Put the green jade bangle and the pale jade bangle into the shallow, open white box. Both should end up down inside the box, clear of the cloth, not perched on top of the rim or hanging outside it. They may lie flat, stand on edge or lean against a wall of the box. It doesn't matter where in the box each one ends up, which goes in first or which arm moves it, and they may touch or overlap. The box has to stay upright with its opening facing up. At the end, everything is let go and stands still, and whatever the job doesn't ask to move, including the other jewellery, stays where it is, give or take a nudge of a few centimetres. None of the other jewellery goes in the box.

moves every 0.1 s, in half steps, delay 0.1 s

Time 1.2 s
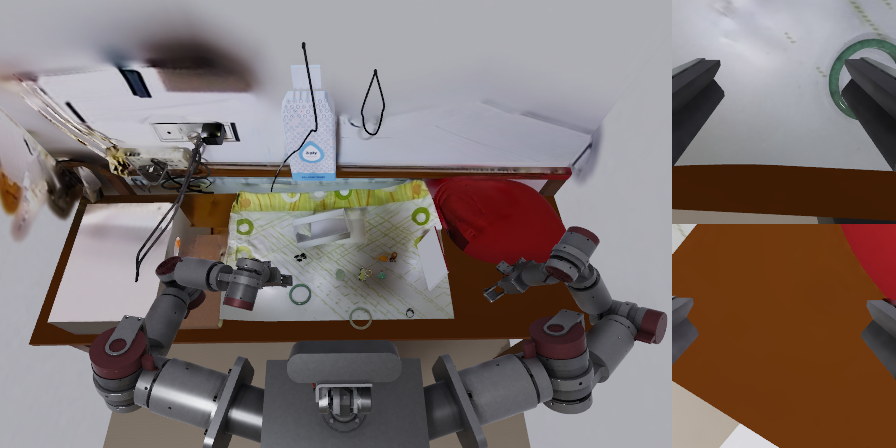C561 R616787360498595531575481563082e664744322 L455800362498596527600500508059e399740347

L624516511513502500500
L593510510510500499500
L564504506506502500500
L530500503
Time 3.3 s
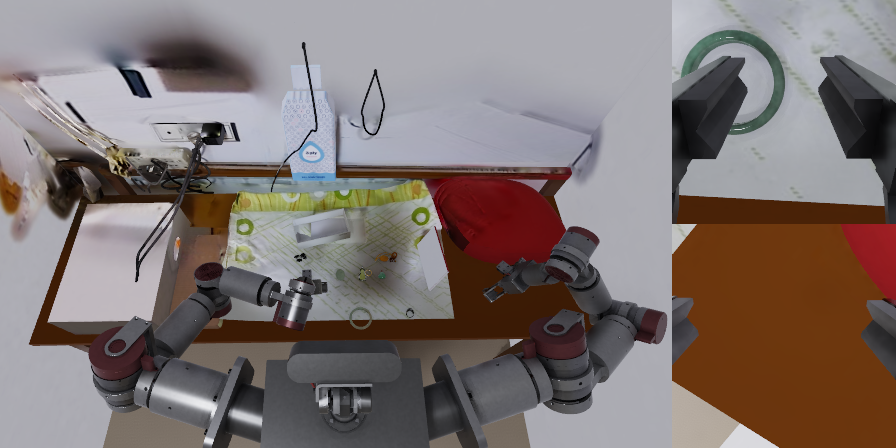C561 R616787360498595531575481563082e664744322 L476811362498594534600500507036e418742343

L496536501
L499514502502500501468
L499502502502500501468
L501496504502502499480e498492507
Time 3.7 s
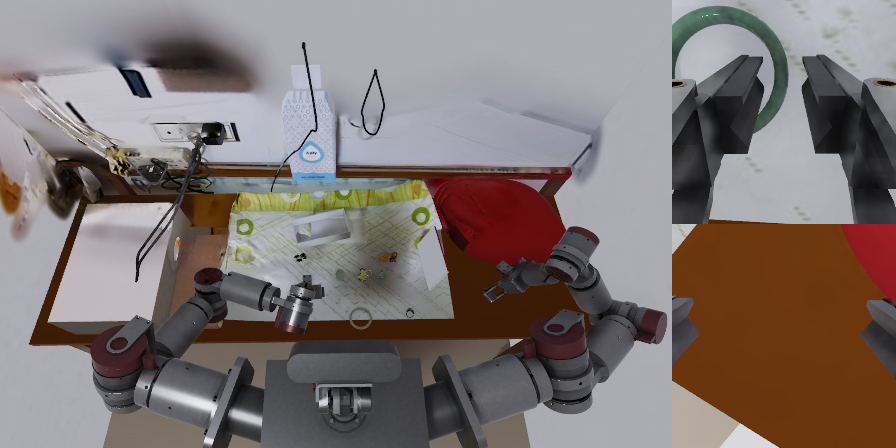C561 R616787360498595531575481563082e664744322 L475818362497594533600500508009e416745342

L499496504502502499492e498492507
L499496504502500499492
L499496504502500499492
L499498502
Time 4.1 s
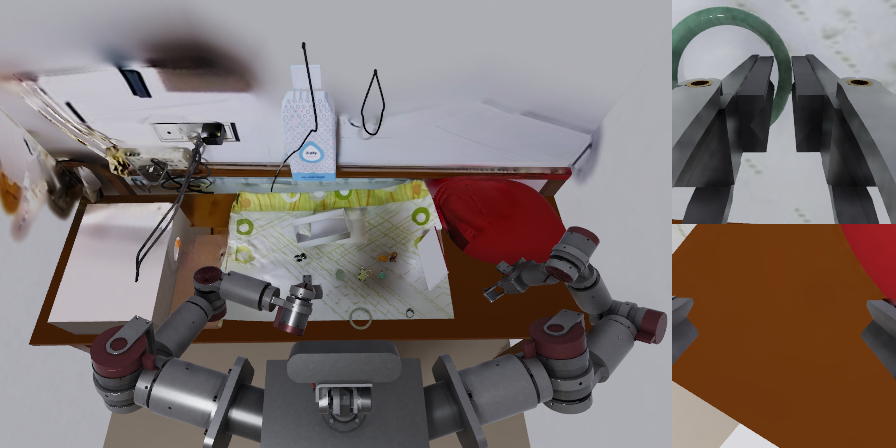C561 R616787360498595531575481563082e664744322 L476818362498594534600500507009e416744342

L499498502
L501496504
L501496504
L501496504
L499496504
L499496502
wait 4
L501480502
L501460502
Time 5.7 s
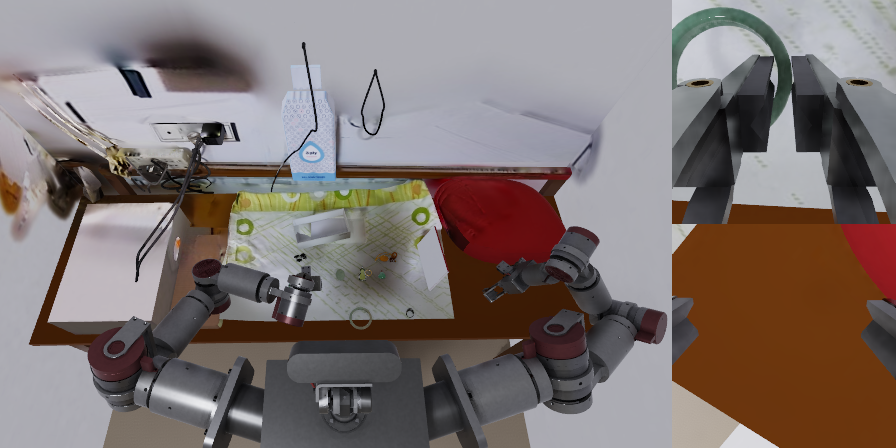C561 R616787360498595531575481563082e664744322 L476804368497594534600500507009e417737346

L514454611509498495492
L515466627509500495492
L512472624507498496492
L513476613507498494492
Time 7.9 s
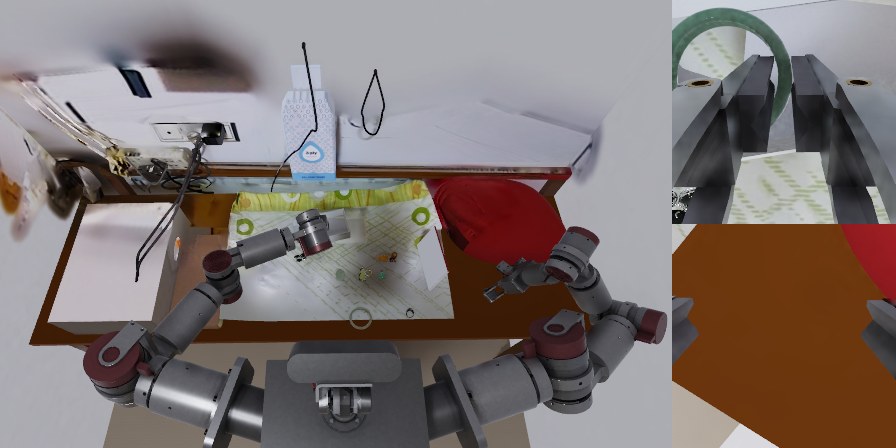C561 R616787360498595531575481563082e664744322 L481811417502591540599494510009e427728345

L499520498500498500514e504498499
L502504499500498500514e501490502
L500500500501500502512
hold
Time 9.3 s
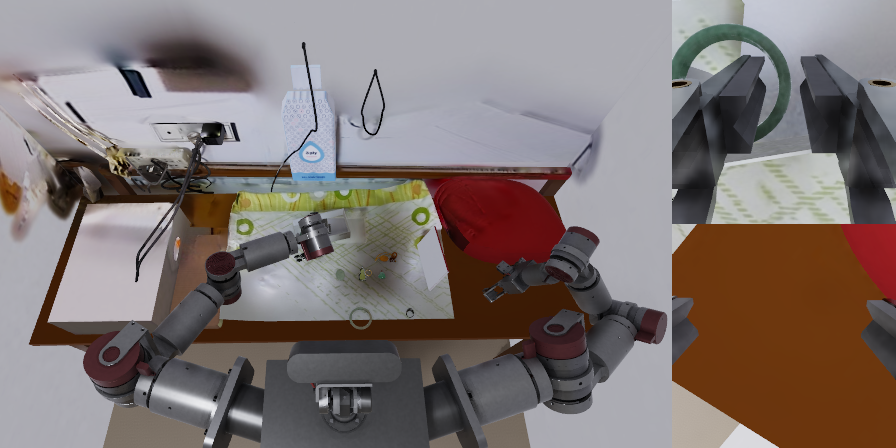C561 R616787360498595531575481563082e664744322 L481811417500591541599495510019e427727345

L516440464500504500500
L533456430500520500509
L545474405501532502509
L546494390499544504513
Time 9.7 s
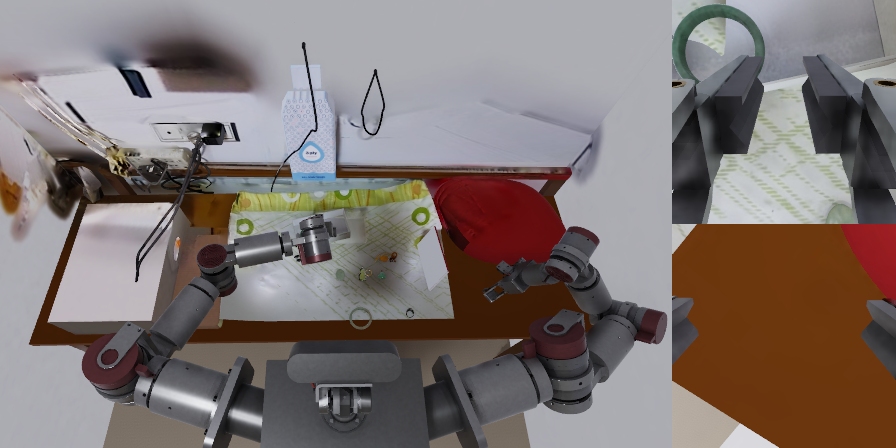C561 R616787360498595531575481563082e664744322 L487802405504591540600495500023e424724347

L551506384497550505510e483504505
L551510384495552504513e490502503
L550510389497554505510
L550510387497554505514
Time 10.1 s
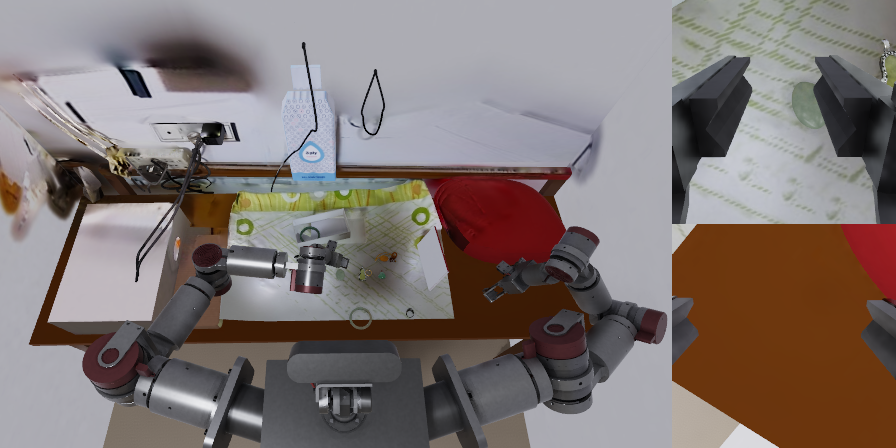C561 R616787360498595531575481563082e664744322 L497803382515592535594498465036e421726348

L552512382497554503510
L551512384497544503507
L549510391497538503500
L540506417499526502500
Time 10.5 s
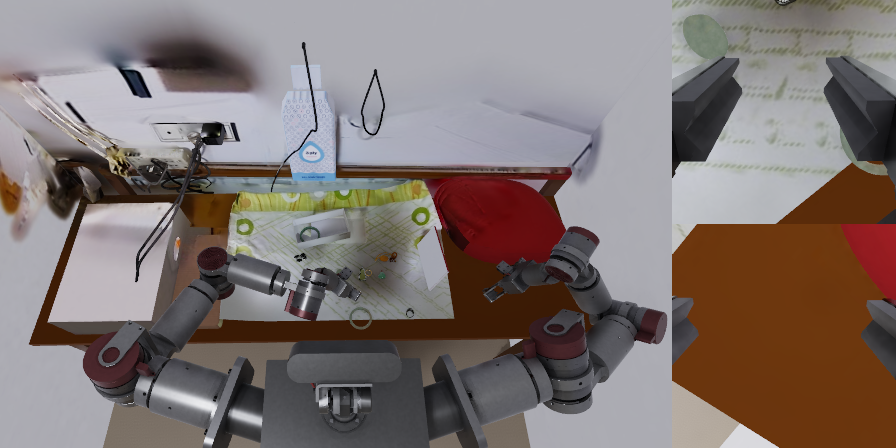C561 R616787360498595531575481563082e664744322 L509805356524594526574499432045e425727346

L526504442498514501500
L514502471500508500500
L503502491
hold
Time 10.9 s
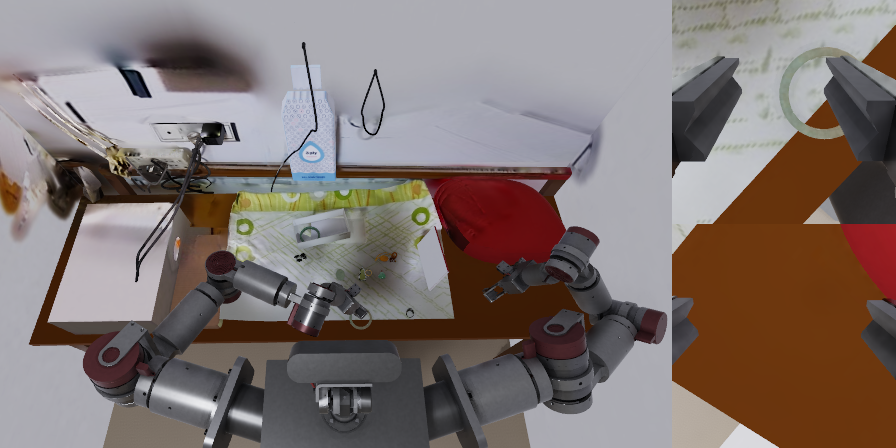C561 R616787360498595531575481563082e664744322 L513805349526594523568499427045e429727344

Le501490502
Le501490502
hold
hold
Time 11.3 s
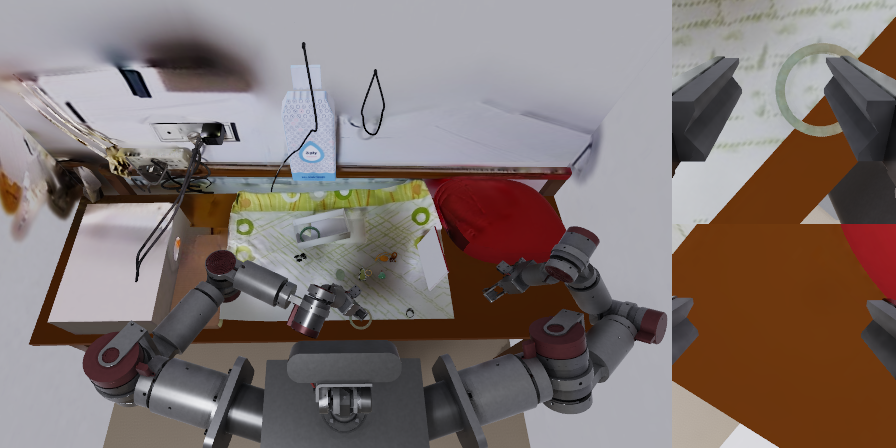C561 R616787360498595531575481563082e664744322 L513806348526594523568499427045e429727344

hold
L498512499500500500492
L494526495498500501492
L493544496498498501486
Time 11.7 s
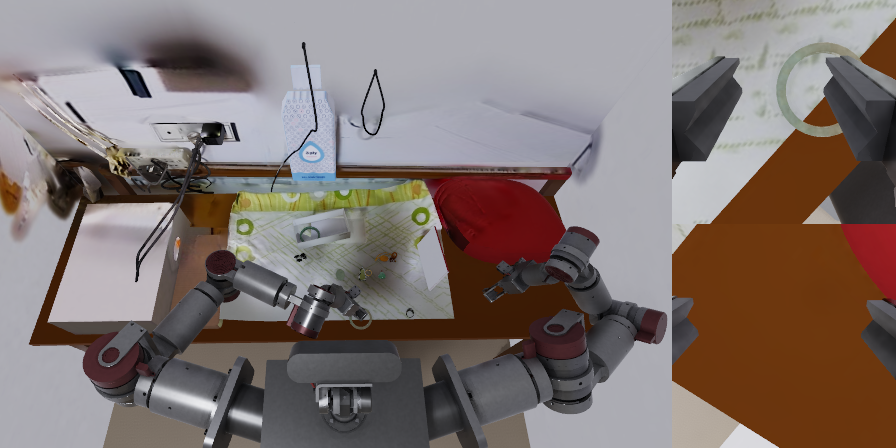C561 R616787360498595531575481563082e664744322 L512807348526594523568499427042e429727344

L493556496500498500490
L496548495500500500493
L497534497
L498516501500500500468
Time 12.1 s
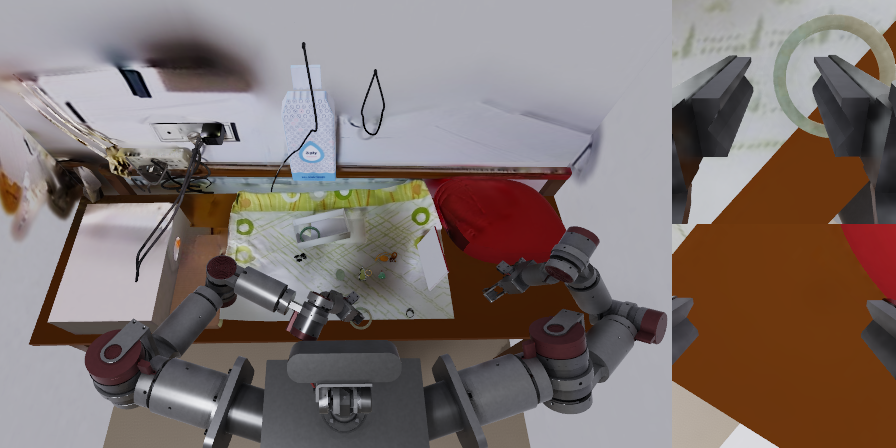C561 R616787360498595531575481563082e664744322 L512817347526594523568499427033e427732343

L500506500500500500468e501492502
L500500500500500500480e503490503
L501498502500500500493
L500500500500500500493
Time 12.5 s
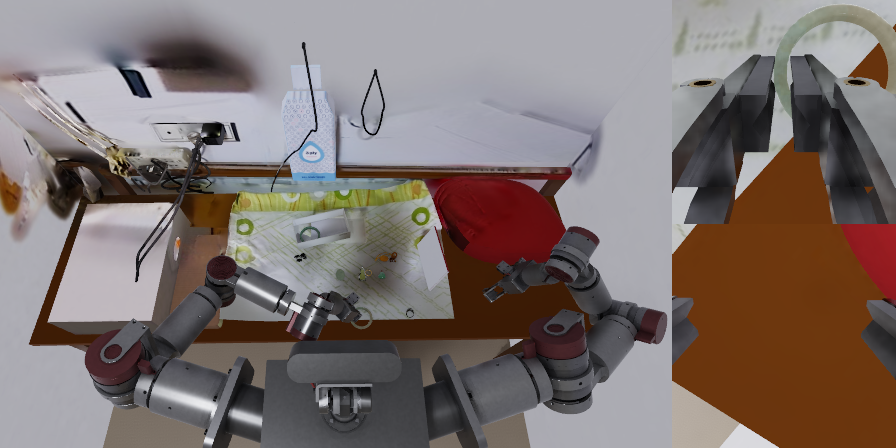C561 R616787360498595531575481563082e664744322 L511818347526594523568499427008e427732343

L500500500500500500493
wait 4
L500480500
L500458500
L496438516
L493428531
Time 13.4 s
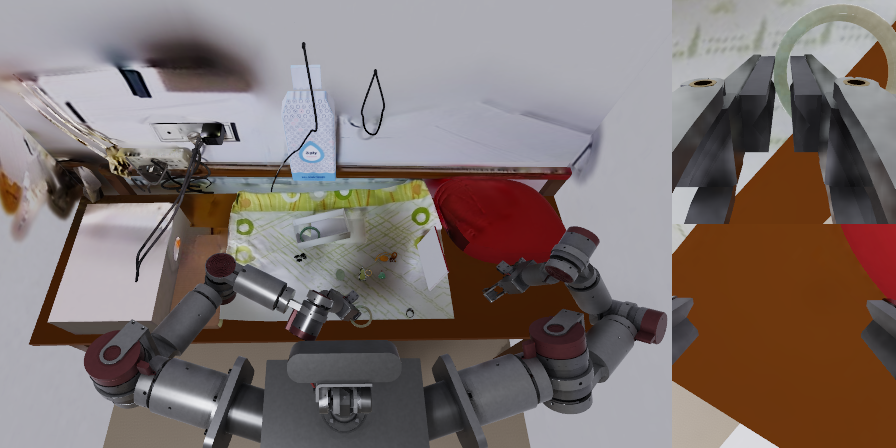C561 R616787360498595531575481563082e664744322 L511811347525594522568499427008e426728345

L484440572503490497493
L477454603505480496493
L466474625505472494493
L465486634506468492493
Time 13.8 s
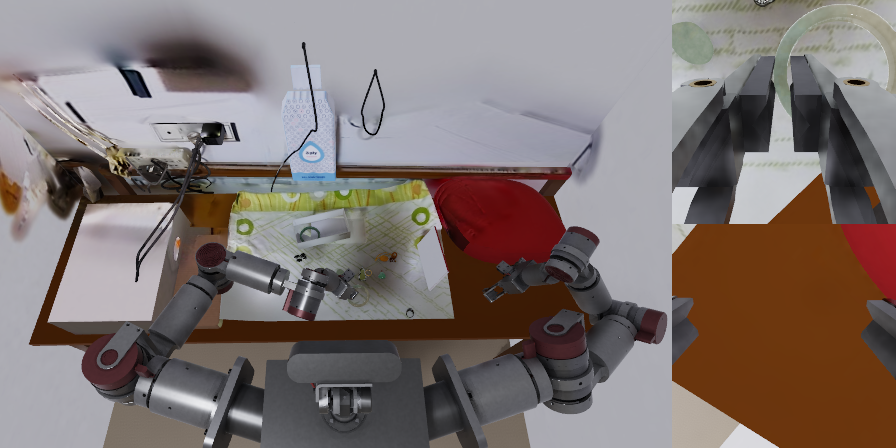C561 R616787360498595531575481563082e664744322 L507802363525593527575499434008e423723348

L464494636506466492493
L464496636508464491493
L464498636508464491493
L463498634508466493493
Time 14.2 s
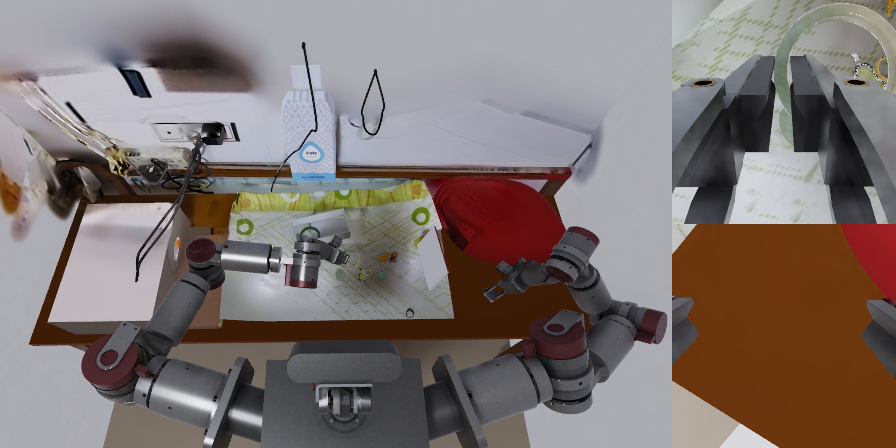C561 R616787360498595531575481563082e664744322 L499800395522590539590496457008e418722350

L466498625507470494493
L471496617505476494493
L480498585503484497493
L486496558501490498493
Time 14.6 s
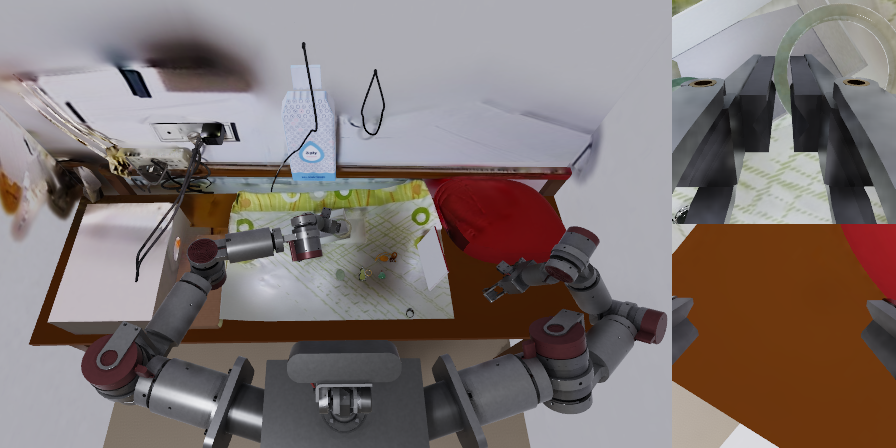C561 R616787360498595531575481563082e664744322 L493800417518587545596495473008e419722350

L495498526
L500498506
hold
hold
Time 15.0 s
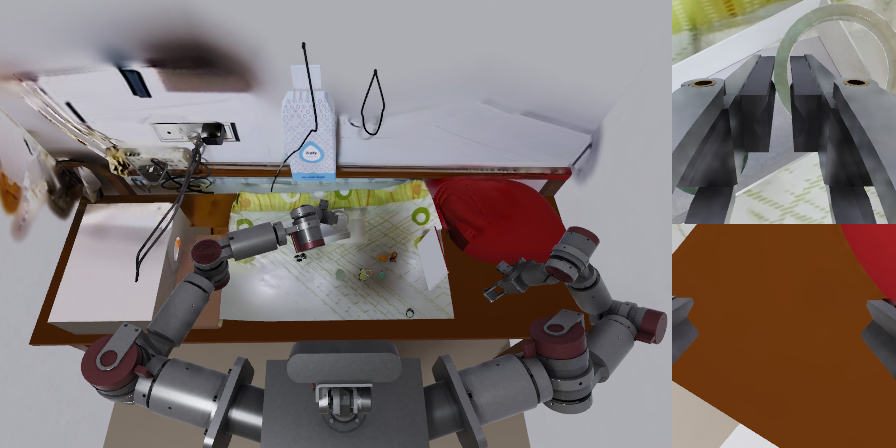C561 R616787360498595531575481563082e664744322 L491800422517587546597494476008e421721349

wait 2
L490502507
L479504515500502500493
L477524513500504500493
L481542512500506500493
L489560505
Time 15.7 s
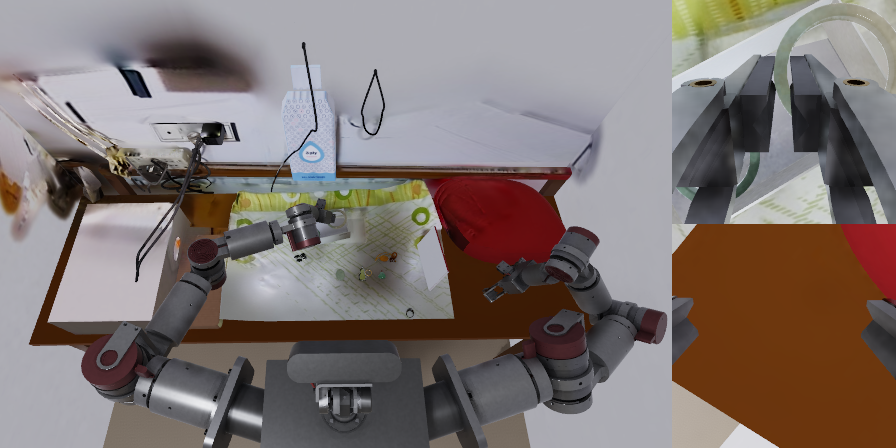C561 R616787360498595531575481563082e664744322 L489802424519587546596494473008e419723350

L494566502
L497554497
L499538496
L499518498500500500515
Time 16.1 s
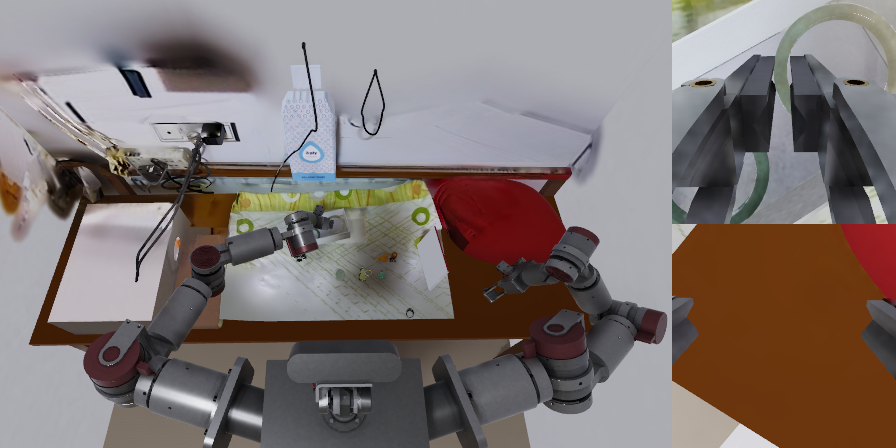C561 R616787360498595531575481563082e664744322 L488813425519587546596494472008e418728348

L499506498500500500515
L500502500500500500513
hold
hold
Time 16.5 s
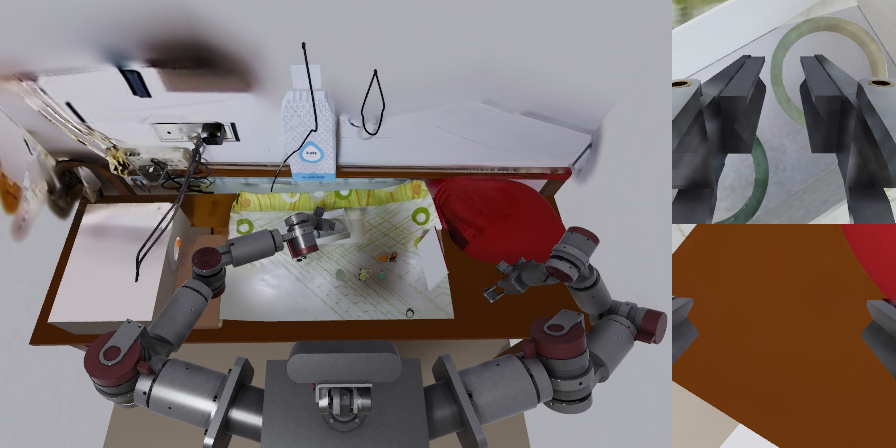C561 R616787360498595531575481563082e664744322 L488814425519587546596494472019e419729348

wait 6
L500480500
L500462500
L496428495500500500506
L490402488500500500506
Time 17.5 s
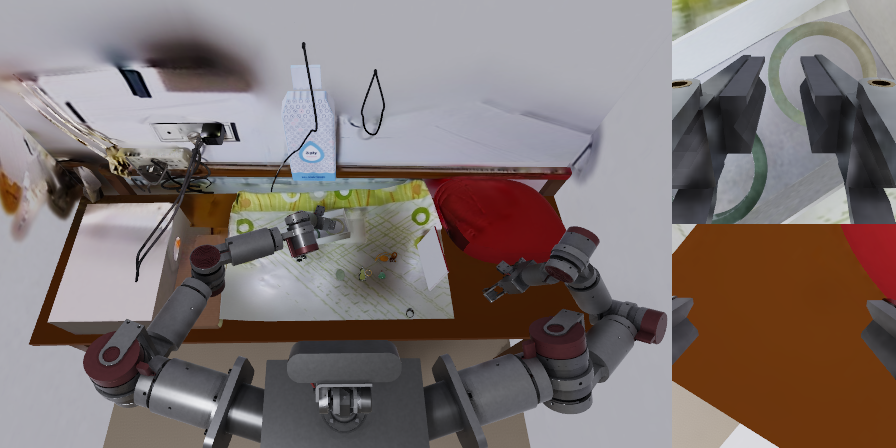C561 R616787360498595531575481563082e664744322 L488808423519587545596494471020e416725350

L484394480502500499540
L479396473502498499540
L481422479502500499540
L487446483502500499531
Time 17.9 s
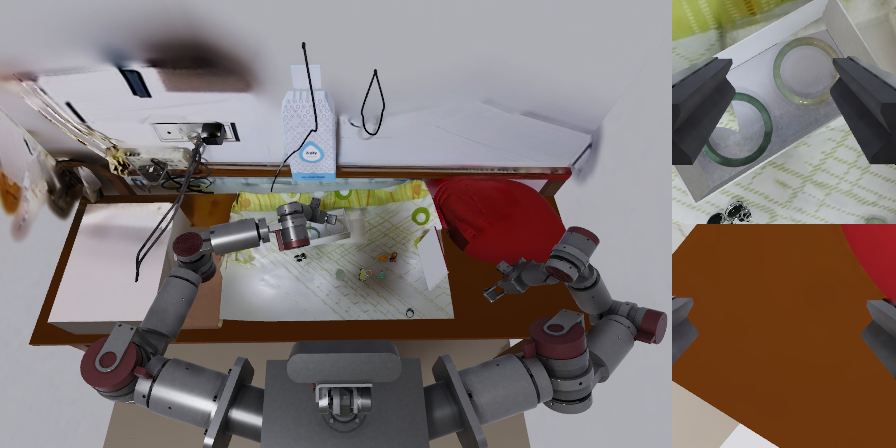C561 R616787360498595531575481563082e664744322 L485788418519587546596494471062e410718353

L491474492500500500520
L498492499500500500510
hold
hold
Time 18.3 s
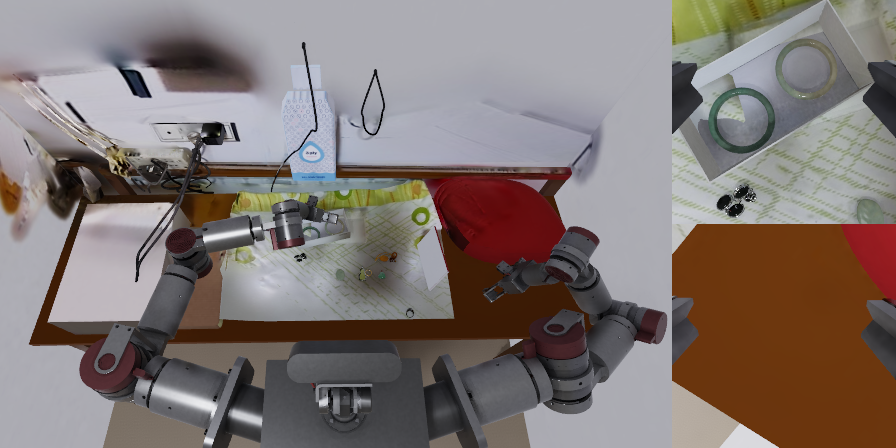C561 R616787360498595531575481563082e664744322 L484785417519587545596494472079e408715354

hold
hold
hold
hold
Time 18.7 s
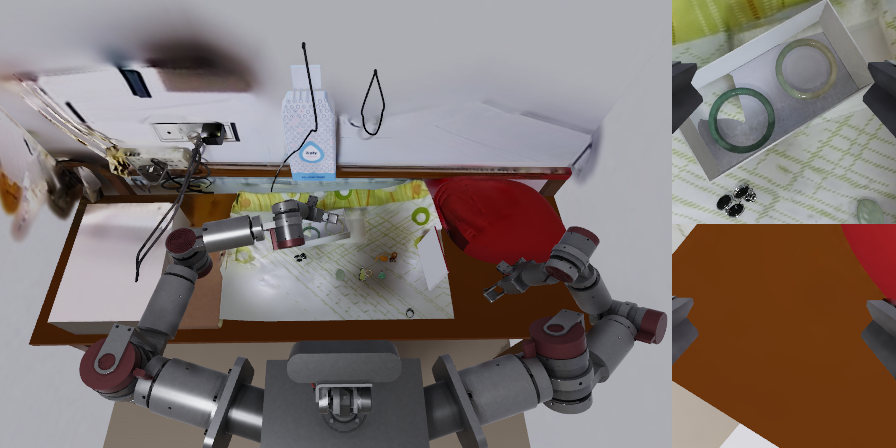C561 R616787360498595531575481563082e664744322 L484785417519587545596494472079e408715354

hold
hold
hold
hold
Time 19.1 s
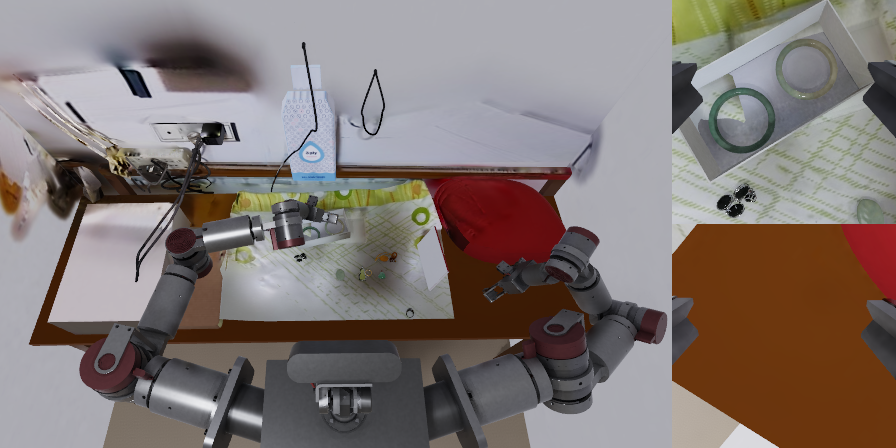C561 R616787360498595531575481563082e664744322 L484785417519587546596494472079e408715354

hold
hold
hold
hold
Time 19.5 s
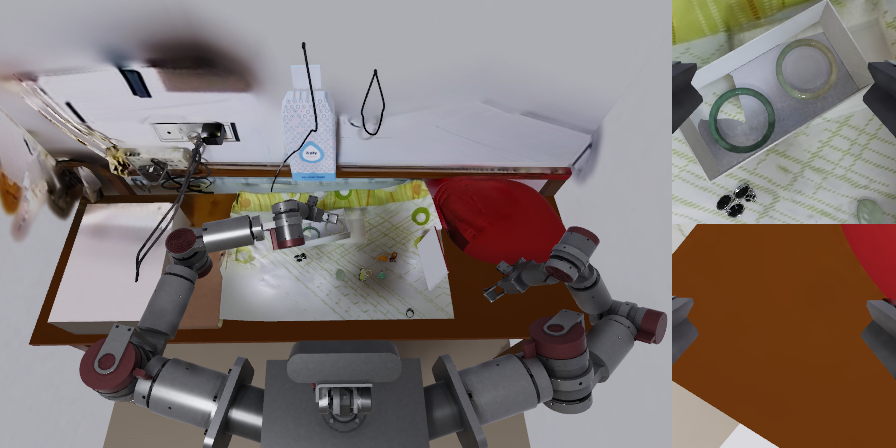C561 R616787360498595531575481563082e664744322 L484785417519587546596494472079e408715354

done
